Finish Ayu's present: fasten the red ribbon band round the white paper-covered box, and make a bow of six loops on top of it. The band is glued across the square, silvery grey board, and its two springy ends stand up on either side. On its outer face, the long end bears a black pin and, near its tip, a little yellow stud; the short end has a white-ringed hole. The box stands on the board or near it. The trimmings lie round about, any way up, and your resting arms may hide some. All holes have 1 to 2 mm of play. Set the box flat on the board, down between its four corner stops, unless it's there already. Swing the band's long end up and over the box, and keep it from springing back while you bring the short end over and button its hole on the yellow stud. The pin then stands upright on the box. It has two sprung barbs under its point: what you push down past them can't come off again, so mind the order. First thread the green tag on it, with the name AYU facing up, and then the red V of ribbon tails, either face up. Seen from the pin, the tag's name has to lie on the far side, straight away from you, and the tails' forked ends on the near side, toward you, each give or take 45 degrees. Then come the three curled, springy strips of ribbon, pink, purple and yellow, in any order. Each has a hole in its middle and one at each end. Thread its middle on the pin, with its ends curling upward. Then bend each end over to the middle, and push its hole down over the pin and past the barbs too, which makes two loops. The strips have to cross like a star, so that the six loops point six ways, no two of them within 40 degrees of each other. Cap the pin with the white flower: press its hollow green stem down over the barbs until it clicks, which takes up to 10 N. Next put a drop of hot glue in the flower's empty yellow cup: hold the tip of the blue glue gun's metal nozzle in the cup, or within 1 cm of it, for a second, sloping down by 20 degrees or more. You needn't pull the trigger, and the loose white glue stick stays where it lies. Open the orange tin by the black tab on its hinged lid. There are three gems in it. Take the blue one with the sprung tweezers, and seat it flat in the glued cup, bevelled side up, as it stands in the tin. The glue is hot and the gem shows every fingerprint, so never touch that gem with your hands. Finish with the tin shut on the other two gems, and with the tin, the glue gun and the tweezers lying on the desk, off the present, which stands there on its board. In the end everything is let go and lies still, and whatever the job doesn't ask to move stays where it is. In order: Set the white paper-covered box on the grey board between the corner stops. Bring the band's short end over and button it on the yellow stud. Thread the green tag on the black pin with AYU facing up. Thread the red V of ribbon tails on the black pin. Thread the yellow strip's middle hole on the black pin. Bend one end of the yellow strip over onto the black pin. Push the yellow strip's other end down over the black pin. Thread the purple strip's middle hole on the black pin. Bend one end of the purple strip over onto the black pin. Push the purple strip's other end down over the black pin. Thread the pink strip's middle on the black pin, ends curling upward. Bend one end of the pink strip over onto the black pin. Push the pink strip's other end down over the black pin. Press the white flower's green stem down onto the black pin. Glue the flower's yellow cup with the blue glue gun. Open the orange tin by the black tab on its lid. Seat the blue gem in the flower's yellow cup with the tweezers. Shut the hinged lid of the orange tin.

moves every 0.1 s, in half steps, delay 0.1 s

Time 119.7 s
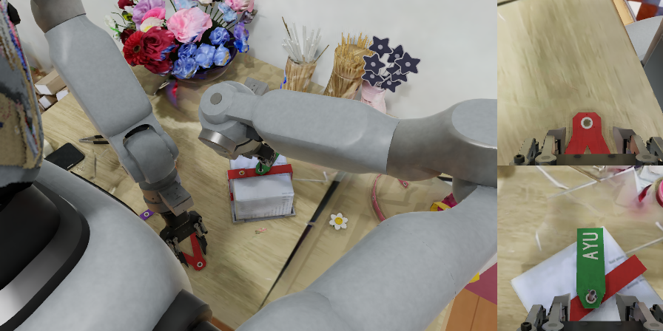C554 R505678379520591537588500453043e565586305 L467711332521594473422499437046e414567393

R498486497 L503504498
R498486497 L505504497
R498488497 L505502497
R498488497 L504502500
